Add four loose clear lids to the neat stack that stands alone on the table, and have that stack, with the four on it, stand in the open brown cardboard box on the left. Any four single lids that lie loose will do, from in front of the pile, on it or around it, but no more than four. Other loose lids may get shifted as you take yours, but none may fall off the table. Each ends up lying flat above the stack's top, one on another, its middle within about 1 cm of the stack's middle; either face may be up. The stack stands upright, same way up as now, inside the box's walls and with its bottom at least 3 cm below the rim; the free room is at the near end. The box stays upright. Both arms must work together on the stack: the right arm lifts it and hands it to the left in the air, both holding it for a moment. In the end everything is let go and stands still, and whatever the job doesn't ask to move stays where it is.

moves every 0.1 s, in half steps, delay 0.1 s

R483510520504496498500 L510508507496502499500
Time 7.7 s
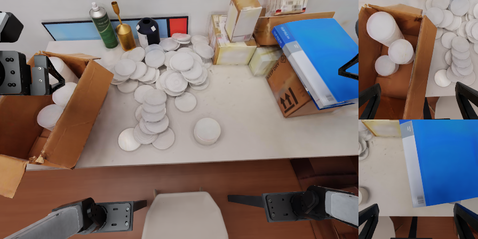C566 R598574309495588548600503505098 L424575303500588547600500501098

R467520537506492495500 L520514517493504500500
R449530547509492492500 L529520525488506499500
R448534546509496492500 L534522528488506499500
R448536546509498492500 L535516529491506498500
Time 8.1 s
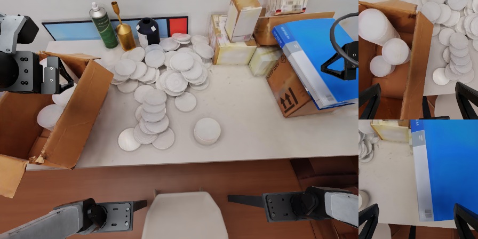C566 R589578317493585552599499515098 L428580306503592540600499496098

R471522528506504495500 L523504523
R471526528506504495500 L523502523497500500500
R463530535510502493500 L529506527496502502500
R447536540512498491500 L537514533493504500500
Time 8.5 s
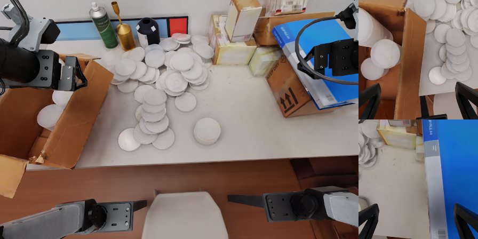C566 R581583323493582557598496518098 L433583309504593536600498492098

R466528525506502492500 L526510525
R467532523506504492500 L525508524496500499500
R461532528510502493500 L531508526494502501500
R447542530513500492500 L539514532493504500500
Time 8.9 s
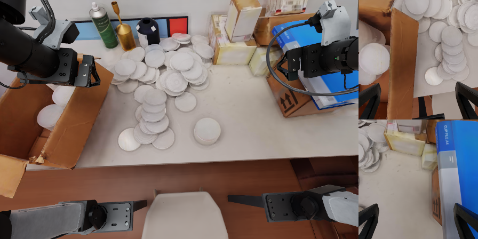C566 R574588328493579561597492521098 L437587312506595530599497490098

R465534519508502493500 L527512523
R466536512508504493500 L527512523496500502500
R458536516514504495500 L532510527496502502500
R444546515516500495500 L541518531494504501500
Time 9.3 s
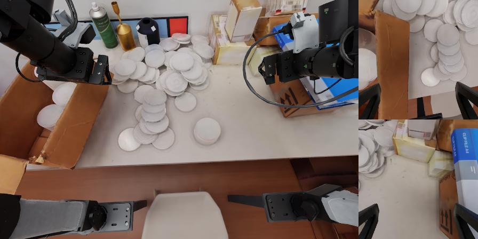C566 R563594332492574567596487525098 L444591316506597525599497486098

R467538507508504496500 L527514523
R467538500508504496500 L527514523496500499500
R457536500514504498500 L531512526497500500500
R442546496517502498500 L540520530494504501500
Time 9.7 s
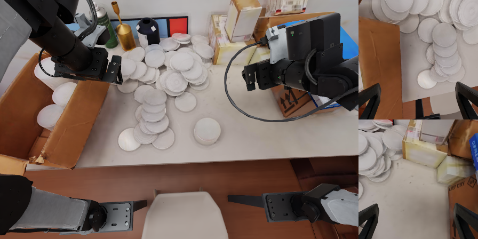C566 R556600333491570571595485527098 L448595319507598520599496484098

R465536496510506497500 L530516523
R469536491510508497500 L527516523496502502500
R458532489516508499500 L531516526496502502500
R445542480517504500500 L538524529494502501500
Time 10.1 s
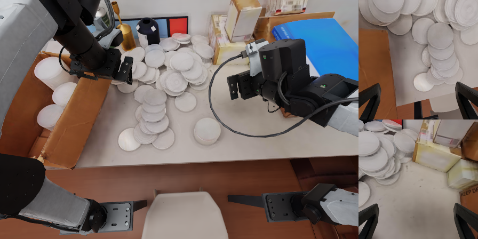C566 R546607331489564576594483528098 L453599322507599515598496481098

R469536484511508498500 L529520522
R473530479513508500500 L527522521497500500500
R464524475518508503500 L531520526497502500500
R449534464519506505500 L537528531494504501500
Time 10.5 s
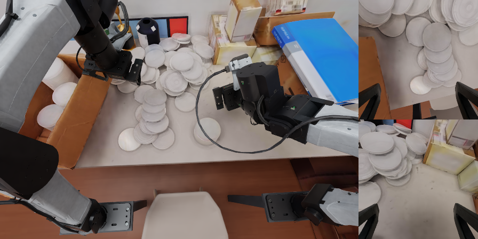C566 R535613327485557581594482529098 L458605325506599510598496478098

R472530474512508501500 L529522525
R480526470512510504500 L526526522496500499500
R473516462519510512500 L527526523497500500500
R460522447520506513500 L534532528496502499500
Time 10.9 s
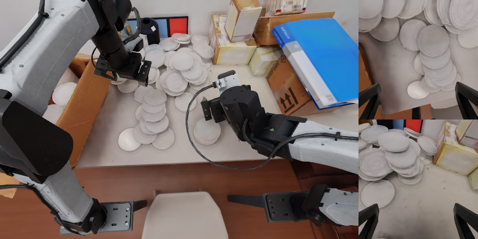C566 R529617321483551584594482529098 L462610328506600505597496477098

R479522461514508505500 L529526522
R493516457516510509500 L527528523497502500500
R496506446521510516500 L531530526498502499500
R492510431521508519500 L535538529497502500500
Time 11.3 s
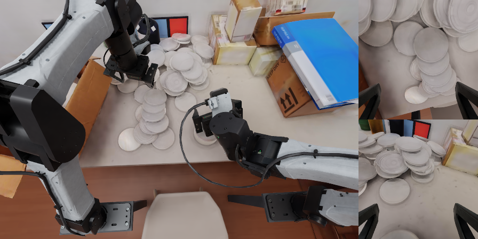C566 R521621311477540589594487530098 L466616331505600501597496474098

R512512428521508519500 L537548528496504499500
R529512429520510520500 L538548529496504499500
R540514430517510518500 L537544528496502499500
R536526442510508513500 L535540527497502498500
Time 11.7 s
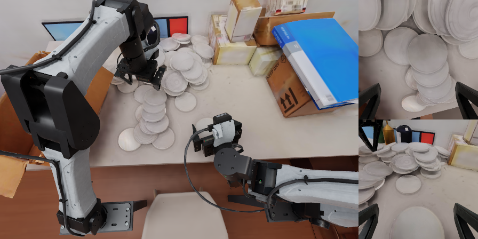C566 R522624297471528591595494532098 L470625334503600496596496472098

R530536457504508511500 L531536521497502498500
R524542468501508506500 L527528518
R519538475500508507500 L526522515
R515524481501506508500 L523516513501500496500
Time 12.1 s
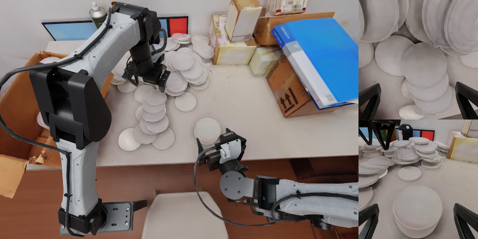C566 R524630290469526592594496533098 L473630336502600493595496470098

R514520485500506507500 L522512514
R514516488501506506500 L520512513501500496500
R512514491501506506500 L520510513
R510512493501506506500 L520510510
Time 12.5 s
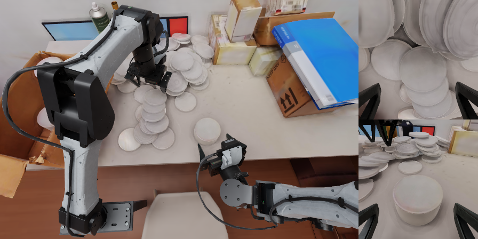C566 R526634287469527591594498533098 L474632337502600493595496470098

R510512493499506504500 L520510510
R509510492501504506500 L518510509501500496500
R509510492501504506500 L520512510
R508508496 L517508510
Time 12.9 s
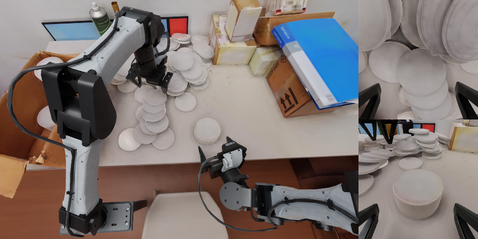C566 R526636286468527591594499533098 L474633337502600492595496470098

R507502500500506503500 L517504510
R506496502502506504500 L516502509
R506496502502506504500 L516500509
R504494501502506504500 L515502506
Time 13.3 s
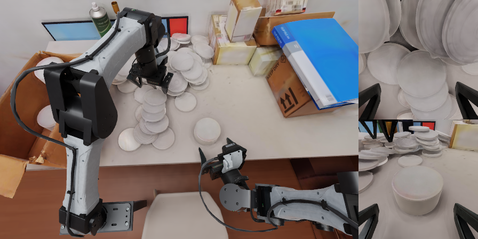C566 R527637286468528591594499533098 L475634338502600492595495470098

R504494501502504504500 L515502506
R504496501 L512502504
R502496501 L508502503
L505500504
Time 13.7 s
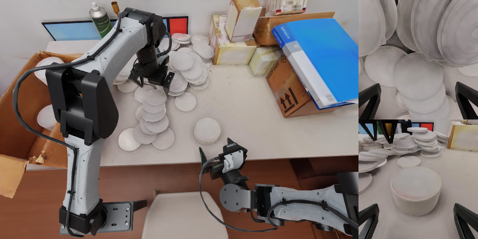C566 R527637286470527591595500532098 L476634338504600493595494470098

hold
hold
hold
hold
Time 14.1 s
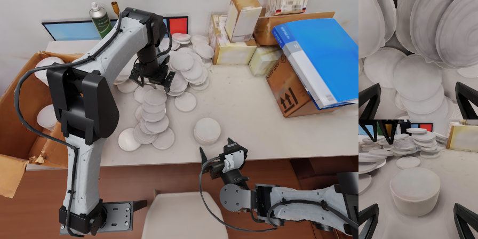C566 R527637286470526592595500531098 L477634339504600493595494470098

hold
R496510515 L500512493498500503500
R490520530 L502522487495500506500
R490532540499498492500 L503534480493500510500
R484532541498496489500 L498544473489500512500
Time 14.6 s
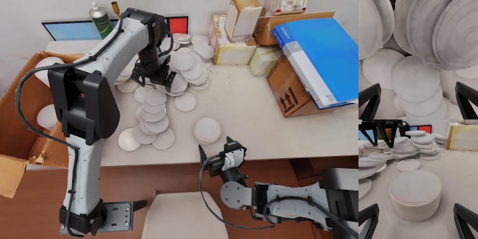C566 R527638289471525592596503529098 L478635338504600494595494470098

R478520529499494492500 L491542476489500512500
R472514524499494494500 L486538479490498510500
R472510524500494497500 L482532484493498510500
R475508526 L482528484491500508500
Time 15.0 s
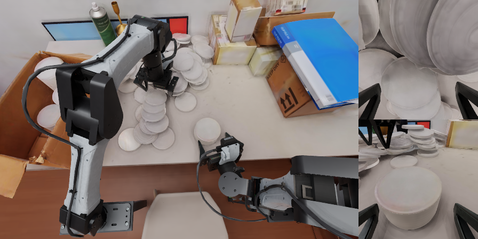C566 R526641293472525592596501529098 L479639336503600490595494470098

R477508523498494499500 L482526484491500508500
R477508520498494499500 L481526485491500508500
R474506521498494499500 L481524485491500508500
R474506521 L478524486491500508500
